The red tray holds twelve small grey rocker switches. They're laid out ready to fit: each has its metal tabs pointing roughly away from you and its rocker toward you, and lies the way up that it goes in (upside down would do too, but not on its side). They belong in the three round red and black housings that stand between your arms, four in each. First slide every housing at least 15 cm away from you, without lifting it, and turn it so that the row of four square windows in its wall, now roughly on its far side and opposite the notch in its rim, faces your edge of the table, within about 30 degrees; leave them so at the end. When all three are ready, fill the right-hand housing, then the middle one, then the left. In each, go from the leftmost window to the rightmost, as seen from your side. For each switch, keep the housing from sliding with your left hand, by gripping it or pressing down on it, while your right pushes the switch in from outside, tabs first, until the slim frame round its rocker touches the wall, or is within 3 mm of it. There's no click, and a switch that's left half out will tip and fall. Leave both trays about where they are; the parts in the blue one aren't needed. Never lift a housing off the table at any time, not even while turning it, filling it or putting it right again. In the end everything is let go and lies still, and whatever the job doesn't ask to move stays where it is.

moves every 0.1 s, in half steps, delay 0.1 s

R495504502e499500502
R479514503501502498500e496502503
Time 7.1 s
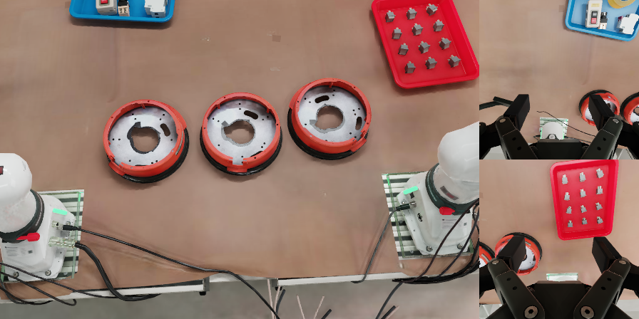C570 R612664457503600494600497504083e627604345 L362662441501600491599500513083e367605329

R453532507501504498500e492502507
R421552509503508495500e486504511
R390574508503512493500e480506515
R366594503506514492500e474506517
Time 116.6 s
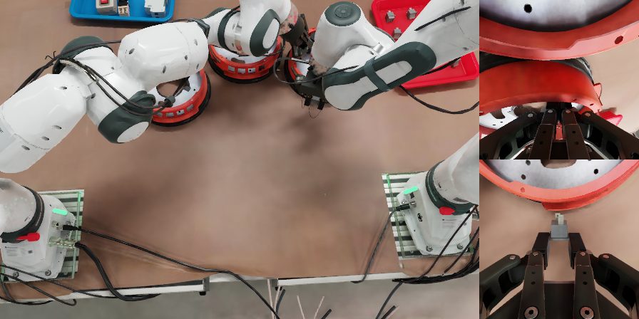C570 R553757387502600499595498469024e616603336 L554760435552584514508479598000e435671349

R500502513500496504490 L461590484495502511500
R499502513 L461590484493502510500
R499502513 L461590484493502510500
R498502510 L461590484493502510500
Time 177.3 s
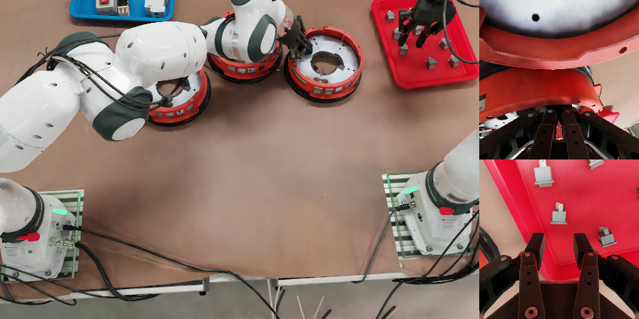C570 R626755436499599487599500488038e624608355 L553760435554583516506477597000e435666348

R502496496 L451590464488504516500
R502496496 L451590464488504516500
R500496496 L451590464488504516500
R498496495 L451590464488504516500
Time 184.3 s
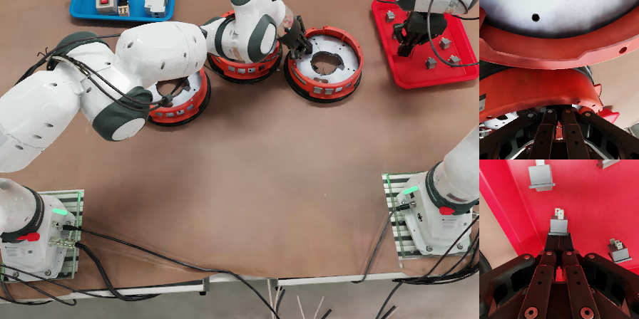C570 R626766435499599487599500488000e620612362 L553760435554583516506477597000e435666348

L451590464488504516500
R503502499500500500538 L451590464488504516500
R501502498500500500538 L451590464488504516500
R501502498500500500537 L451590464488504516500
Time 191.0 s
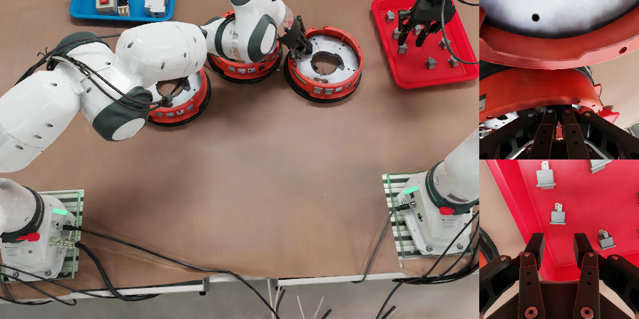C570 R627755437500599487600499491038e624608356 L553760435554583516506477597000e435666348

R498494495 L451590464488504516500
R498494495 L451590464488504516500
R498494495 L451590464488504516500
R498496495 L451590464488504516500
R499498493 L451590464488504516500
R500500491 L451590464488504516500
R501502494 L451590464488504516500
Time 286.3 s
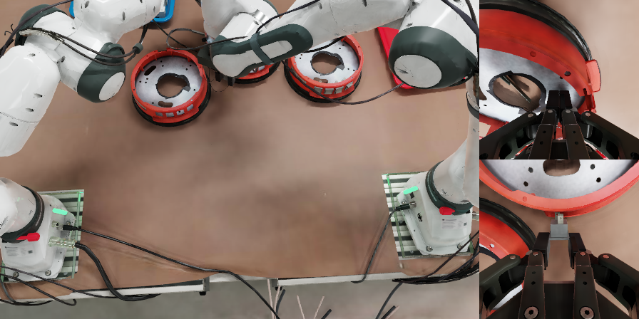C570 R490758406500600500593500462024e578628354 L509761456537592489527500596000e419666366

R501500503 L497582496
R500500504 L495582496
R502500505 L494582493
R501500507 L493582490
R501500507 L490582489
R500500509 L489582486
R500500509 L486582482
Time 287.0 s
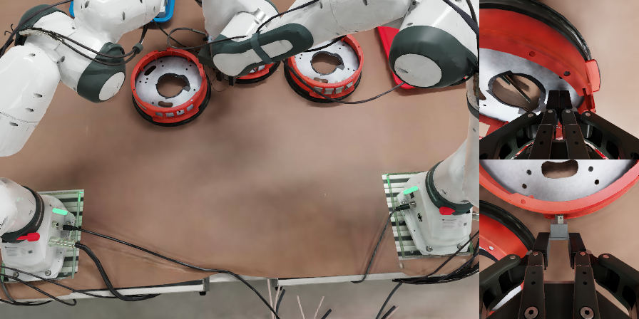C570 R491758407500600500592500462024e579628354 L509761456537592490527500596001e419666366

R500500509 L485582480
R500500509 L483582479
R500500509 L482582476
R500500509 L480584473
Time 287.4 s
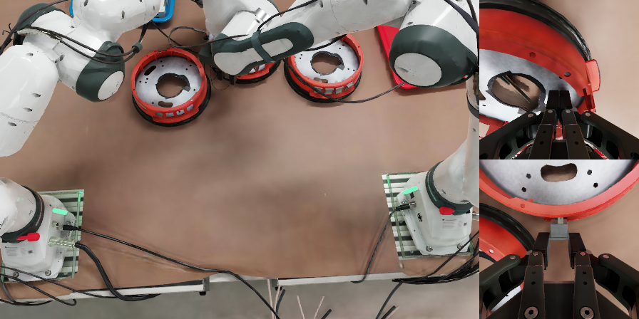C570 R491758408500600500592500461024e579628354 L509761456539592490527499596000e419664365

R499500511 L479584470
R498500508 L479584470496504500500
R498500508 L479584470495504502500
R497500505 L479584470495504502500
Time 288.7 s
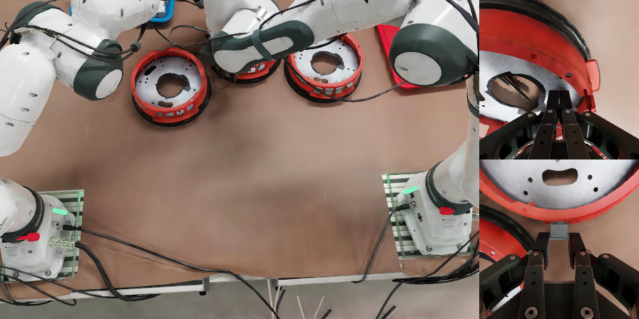C570 R491758409500600500593500462024e579628355 L509761456540591491526498596000e419663365

R497504501 L479584470492504503500
R497504501 L479584470492504503500
R498504499 L479584470492504503500
R498504499 L479584470492504503500
R498504499 L479584470492504503500
R498504499 L479584470492504503500
R498504499 L479584470492504503500
R498504499 L479584470492504503500
R496502500 L479584470492504503500
R496500500 L479584470492504503500
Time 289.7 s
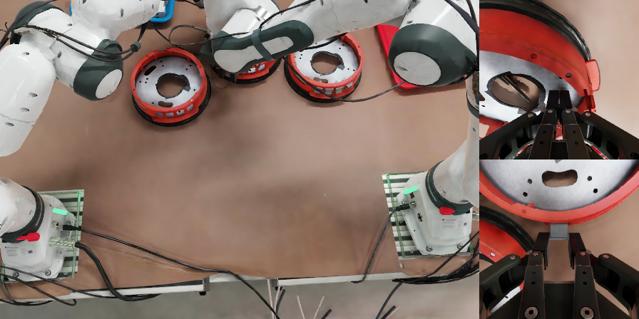C570 R491758409501600500593499462024e579628355 L509761456540591491526498596000e419663365

L479584470492504503500
L479584470492504503500
L479584470492504503500
L479584470492504503500
R496500498 L479584470492504503500
R493500501 L479584470492504503500
R492500503 L479584470492504503500
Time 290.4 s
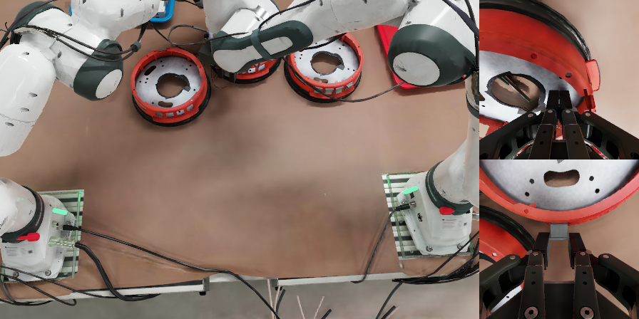C570 R491758409500600500593500463024e578628355 L509761456540591491526498596000e419663365

R490502502 L479584470492504503500
R492502503 L479584470492504503500
R492502503 L479584470492504503500
R491500505 L479584470492504503500
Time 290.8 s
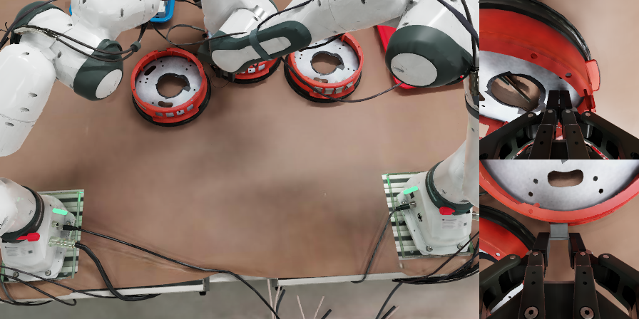C570 R490758410500600500593500463024e578629355 L509761456540591491526498596000e419663365

R489498506 L479584470492504503500
R489498506 L479584470492504503500
R486498507 L479584470492504503500
R485500508 L479584470492504503500
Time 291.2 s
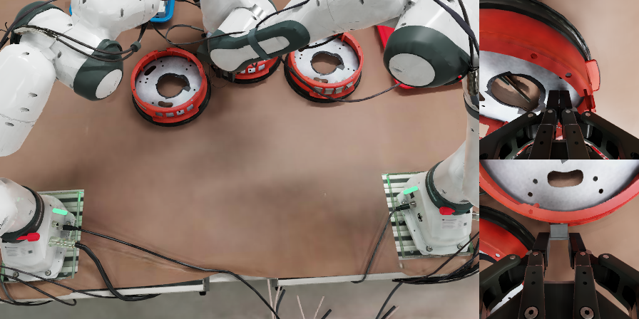C570 R490758410501600499593499463024e577629355 L509761456540591491526498596000e419663365

R484502510 L479584470492504503500
R484504510 L479584470492504503500
R483504508 L479584470492504503500
R483506508 L479584470492504503500
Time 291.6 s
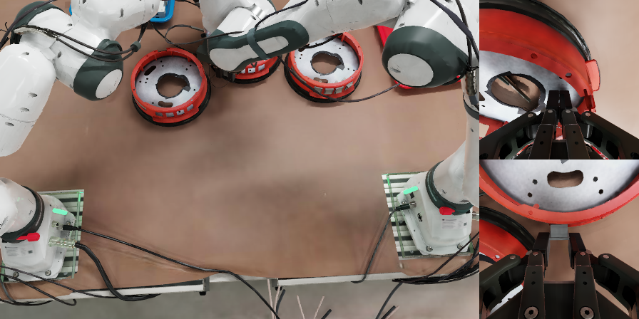C570 R490759410502600499593498463024e577630355 L509761456540591491526498596000e419663365

R483506508 L479584470492504503500
R483506508 L479584470492504503500
R483508508 L479584470492504503500
R483508508 L479584470492504503500
R483508508 L479584470492504503500
R483508508 L479584470492504503500
R483508508 L479584470492504503500
R483508508 L479584470492504503500
R483508508 L479584470492504503500
R483508508 L479584470492504503500
R483508508 L479584470492504503500
R487506505 L479584470492504503500
R489504504 L479584470492504503500
R492502503 L479584470492504503500
R494500499 L479584470492504503500
R496498498 L479584470492504503500
R499494497 L479584470492504503500
R502494496 L479584470492504503500
R505494494 L479584470492504503500
R508494493 L479584470492504503500
R511494492 L479584470492504503500
R511494492 L479584470492504503500
R511494492 L479584470492504503500
R511494492 L479584470492504503500
R511494492 L479584470492504503500
R511494492 L479584470492504503500
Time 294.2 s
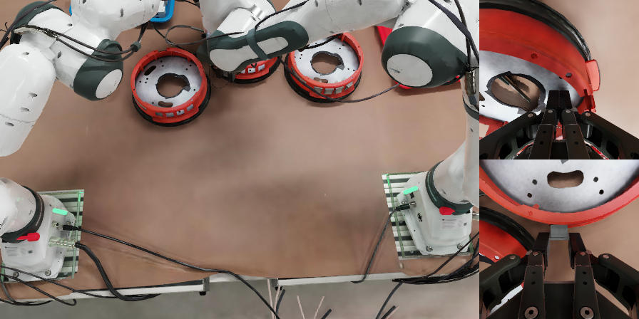C570 R490759410501600500593499463024e577630355 L509761456540591491526498596000e419663365

R511492492 L479584470492504503500
R510494493 L479584470492504503500
R504494495 L479584470492504503500
L479584470492504503500
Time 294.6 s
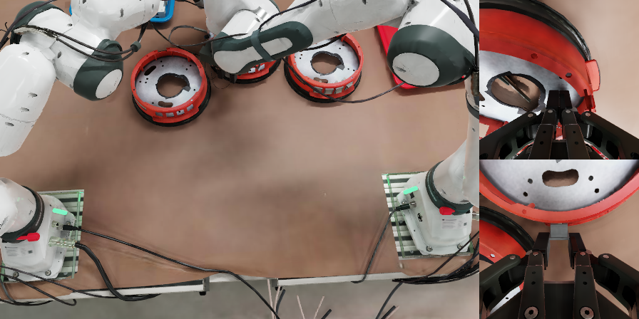C570 R492758409500600500593500462024e579628355 L509761456540591491526498596000e419663365

L479584470492504503500
L479584470492504503500
R497502501 L479584470492504503500
R497502501 L479584470492504503500
R497502501 L479584470492504503500
R497502501 L479584470492504503500
R497502501 L479584470492504503500
R497502501 L479584470492504503500
R496502503 L479584470492504503500
R498502504 L479584470492504503500
R498502504 L479584470492504503500
R496502503 L479584470492504503500
R496502503 L479584470492504503500
R497502501 L479584470492504503500
R497502501 L479584470492504503500
R499504502 L479584470492504503500
R499504502 L479584470492504503500
L479584470492504503500
L479584470492504503500
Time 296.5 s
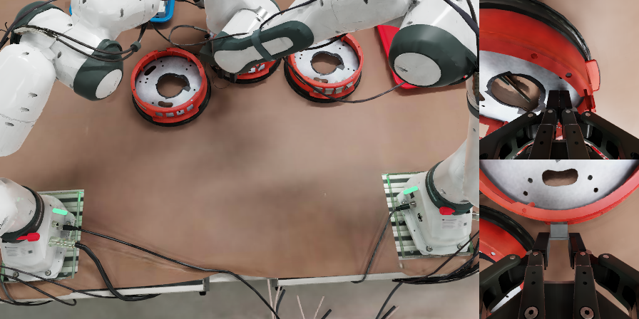C570 R491758409500600500593500462024e579628354 L509761456540591491526498596000e419663365

L479584470492504503500
L479584470492504503500
L479584470492504503500
L479584470492504503500
L479584470492504503500
L479584470492504503500
L479584470492504503500
R502498501 L479584470492504503500
R501498503 L479584470492504503500
R503498504 L479584470492504503500
R503498504 L479584470492504503500
R503498504 L479584470492504503500
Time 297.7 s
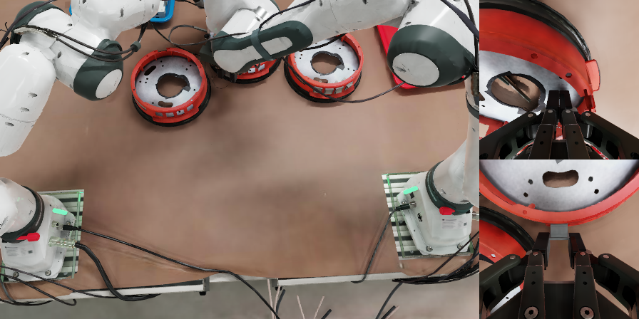C570 R491758410500600500593500462024e578628355 L509761456540591491526498596000e419663365

R503500504 L479584470492504503500
R503500504 L479584470492504503500
R503500504 L479584470492504503500
R501500503 L479584470492504503500
R500500504 L479584470492504503500
R500500504 L479584470492504503500
R500500504 L479584470492504503500
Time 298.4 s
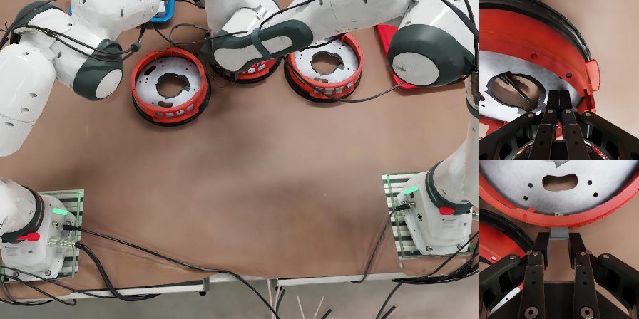C570 R492758411500600500593500462024e579628355 L509761456540591491526498596000e419663365

R501500503 L479584470492504503500
R501500503 L479584470492504503500
L479584470492504503500
R501500503 L479584470492504503500
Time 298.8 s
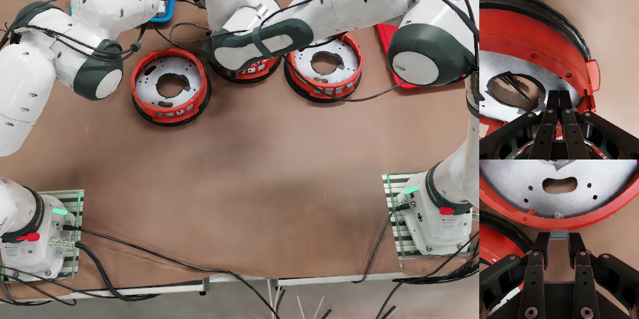C570 R492758411500600500593500462024e579628355 L509761456540591491526498596000e419663365

L479584470492504503500
L479584470492504503500
L479584470492504503500
L479584470492504503500
L479584470492504503500
L479584470492504503500
L479584470492504503500
L479584470492504503500
L479584470492504503500
R499500502 L479584470492504503500
R500500504 L479584470492504503500
R501500507 L479584470492504503500
R503502508 L479584470492504503500
R503502508 L479584470492504503500
R503502508 L479584470492504503500
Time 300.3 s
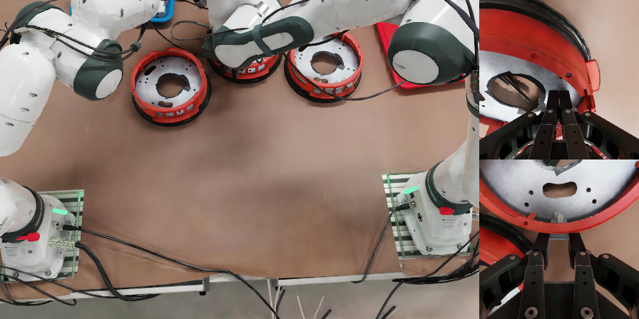C570 R493758413500600500593500462024e579628356 L509761456540591491526498596000e419663365

R503502508 L479584470492504503500
R501502507 L479584470492504503500
R501502507 L479584470492504503500
R503502508 L479584470492504503500
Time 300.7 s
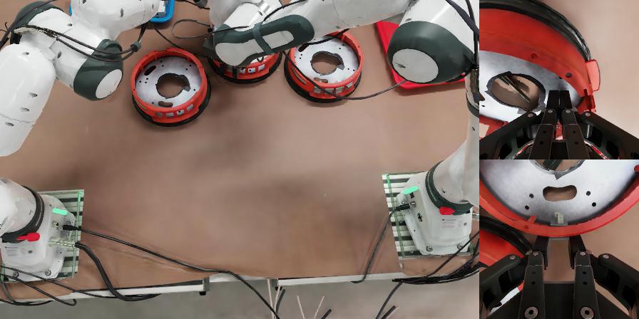C570 R493758413500600499593500462024e579628356 L509761456540591491526498596000e419663365

R503502508 L479584470492504503500
R503502508 L479584470492504503500
R503502508 L479584470492504503500
R503502508 L479584470492504503500
R503502508 L479584470492504503500
R503502508 L479584470492504503500
R503502508 L479584470492504503500
R503502508 L479584470492504503500
R503504504 L479584470492504503500
R500504500 L479584470492504503500
R502504501 L479584470492504503500
L479584470492504503500
R501502498503498499514 L479584470492504503500
R501502498503498499507 L479584470492504503500
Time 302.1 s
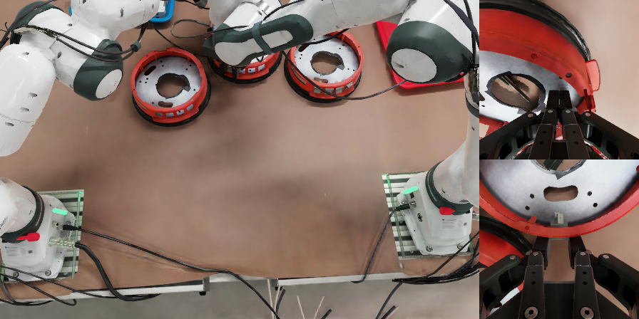C570 R493758413500600499593500462027e579629356 L509761456540591491526498596000e419663365

R501502498503498499518 L479584470492504503500
R501500498503498499512 L479584470492504503500
R499500497503498499508 L479584470492504503500
L479584470492504503500
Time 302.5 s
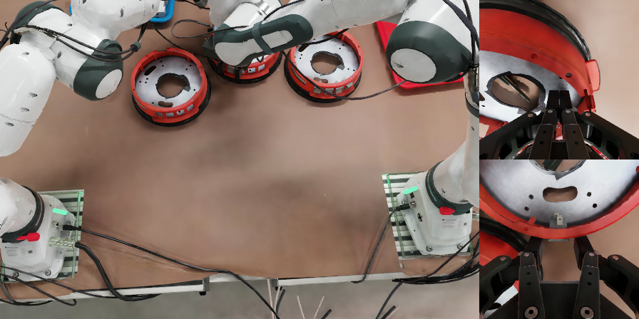C570 R493759413500600499593499462042e579629356 L509761456540591491526498596000e419663365

L479584470492504503500
L479584470492504503500
L479584470492504503500
L479584470492504503500
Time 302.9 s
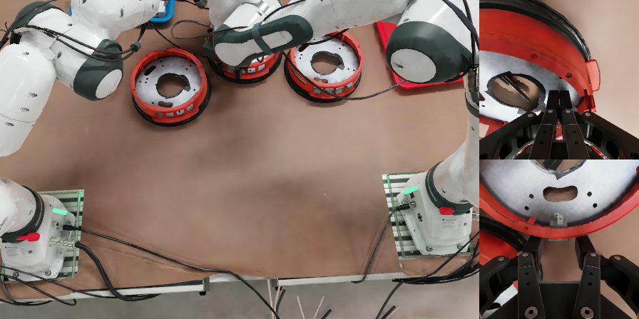C570 R493759413500600499593499463042e579629356 L509761456540591491526498596000e419663365

L479584470492504503500
L479584470492504503500
L479584470492504503500
R499498493 L479584470492504503500
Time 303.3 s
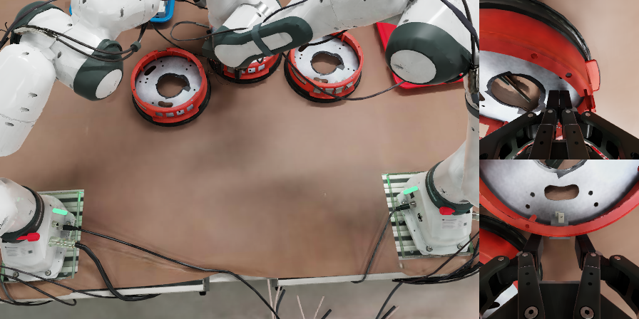C570 R493759413501600500593499464042e578629356 L509761456540591491526498596000e419663365

R495498482 L479584470492504503500
R491496472 L479584470492504503500
R492494465 L479584470492504503500
R496494471 L479584470492504503500
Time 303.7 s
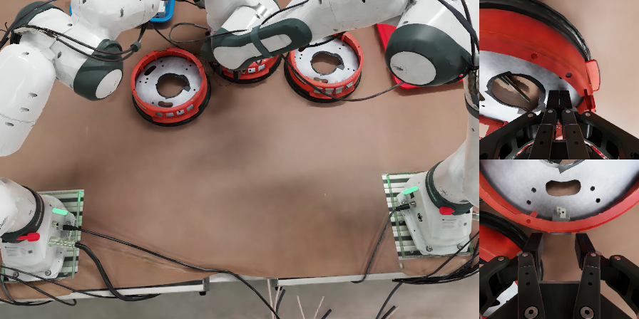C570 R491759411500600500593500464042e578629355 L509761456540591491526498596000e419663365

R502494481 L479584470492504503500
R507494490 L479584470492504503500
R511494496 L479584470492504503500
R511494496 L479584470492504503500
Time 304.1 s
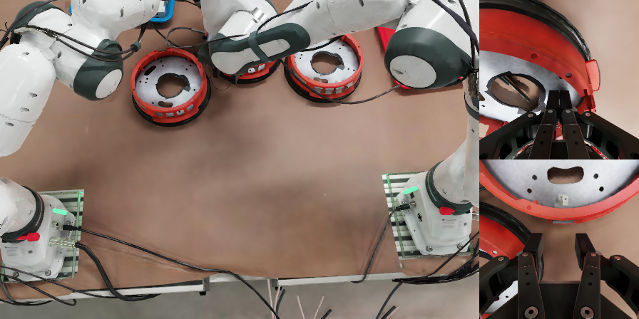C570 R490759409501600500593500464042e578629354 L509761456540591491526498596000e419663365

R509494495500502500460 L479584470492504503500
R507492494499502502460 L479584470492504503500
R504492495499502502460 L479584470492504503500
R504494495499500502475 L479584470492504503500
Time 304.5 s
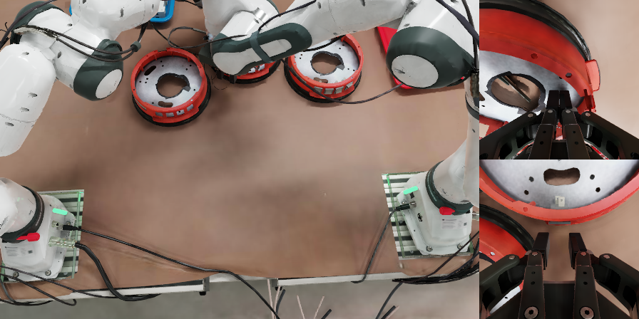C570 R491758409500600500593500463010e578628354 L509761456540591491526498596000e419663365

R502498496498500499489 L479584470492504503500
L479584470492504503500
R498502499 L479584470492504503500
R498504499 L479584470492504503500
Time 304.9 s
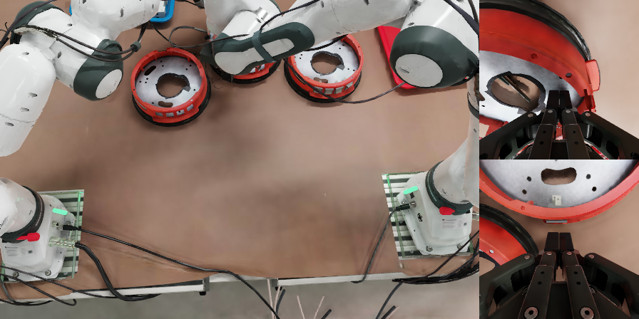C570 R492757408500600500593500463000e579627354 L509761456540591491526498596000e419663365

R498504499 L479584470492504503500
R498504499 L479584470492504503500
R498504499 L479584470492504503500
R497504501 L479584470492504503500
R499502506 L479584470492504503500
R500502513 L479584470492504503500
R502502519 L479584470492504503500
R501502522 L479584470492504503500
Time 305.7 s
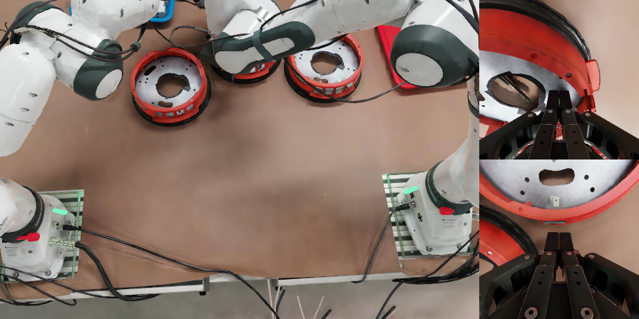C570 R493758409501600500593499462000e579627354 L509761456540591491526498596000e419663365

R499502517 L479584470492504503500
R497502516 L479584470492504503500
R495502515 L479584470492504503500
R495502515 L479584470492504503500
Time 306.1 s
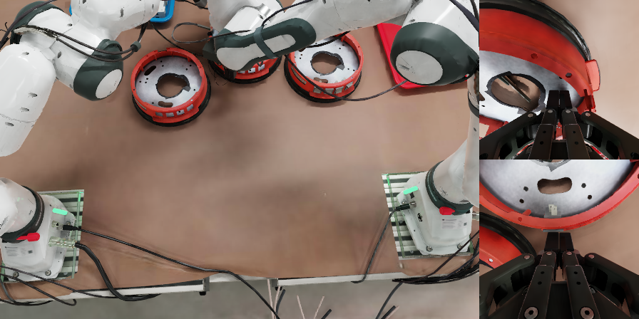C570 R494758411501600500592499461000e580627355 L509761456540591491526498596000e419663365

R495502515 L479584470492504503500
R494504513 L479584470492504503500
R493504510 L479584470492504503500
R491504509 L479584470492504503500
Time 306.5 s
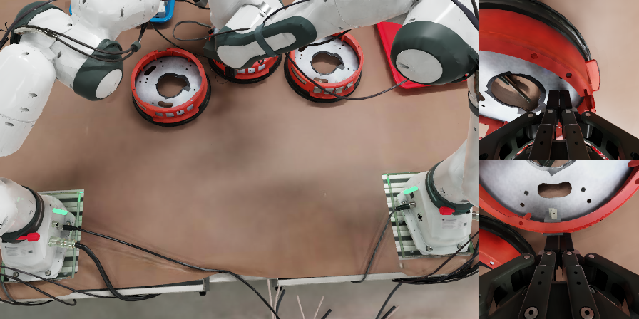C570 R494757412501600500592499461000e580627355 L509761456540591491526498596000e419663365

R492504507 L479584470492504503500
R492504507 L479584470492504503500
R495504506 L479584470492504503500
R495504506 L479584470492504503500
